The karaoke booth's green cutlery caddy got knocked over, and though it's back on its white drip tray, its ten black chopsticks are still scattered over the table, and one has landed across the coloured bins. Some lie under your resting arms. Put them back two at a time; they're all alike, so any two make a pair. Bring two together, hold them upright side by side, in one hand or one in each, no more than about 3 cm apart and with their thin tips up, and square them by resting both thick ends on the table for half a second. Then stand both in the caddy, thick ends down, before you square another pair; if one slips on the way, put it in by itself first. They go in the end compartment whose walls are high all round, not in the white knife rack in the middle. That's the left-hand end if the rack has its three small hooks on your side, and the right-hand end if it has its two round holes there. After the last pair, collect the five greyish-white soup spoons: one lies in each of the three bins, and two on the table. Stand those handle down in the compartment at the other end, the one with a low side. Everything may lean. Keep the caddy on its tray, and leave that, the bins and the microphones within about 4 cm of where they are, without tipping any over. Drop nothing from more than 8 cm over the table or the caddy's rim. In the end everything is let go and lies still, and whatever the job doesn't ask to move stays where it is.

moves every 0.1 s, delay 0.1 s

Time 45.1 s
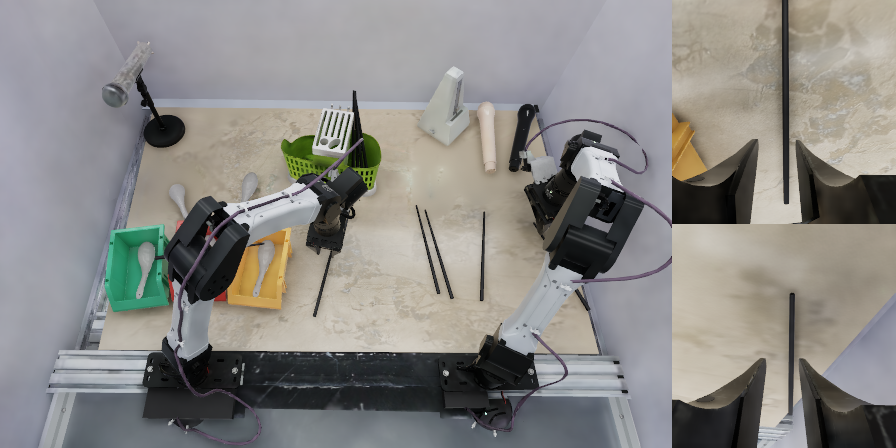C562 R630733372500600505596498529028 L498734357505598519597500476028

R508516501498498498500 L507512502498499499500
R507517502498497498500 L507514502
R506519502497497499500 L507516502497500500500
R506519502497497499500 L507516502
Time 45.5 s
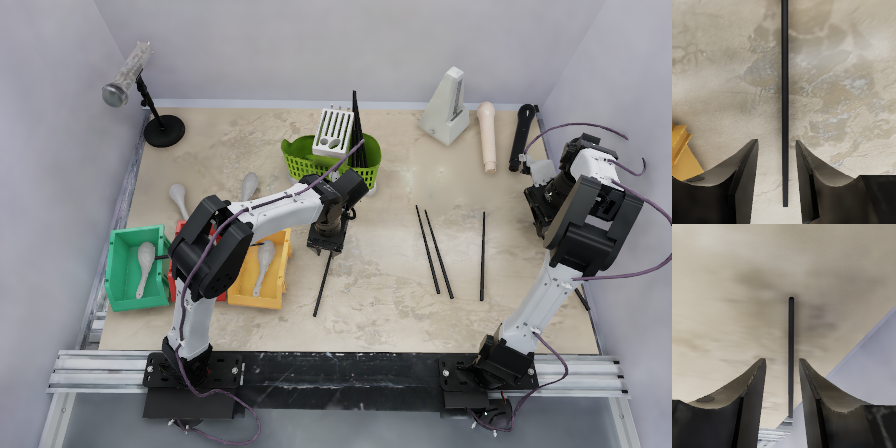C562 R631736371500600503596500529028 L498736357503598518597501476028

R506515503498498499500 L508513503
R506510504499498498500 L507510502
R507507504500498497500 L508507503
R507506504500498497500 L508507503
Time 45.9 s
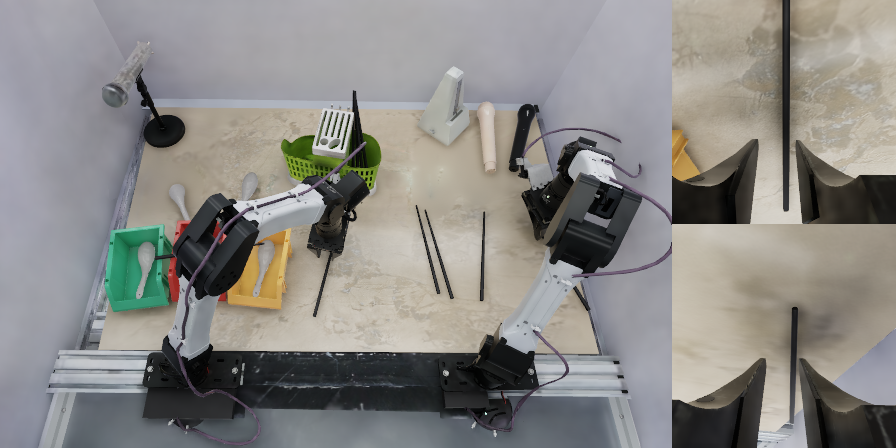C562 R631738371499600501596501529028 L498737357502599517597502476028

R506506503500498497500 L508507503
R506506503500498497500 L507507503
R506506503500498498500 L507506503
R504505502 L506504503
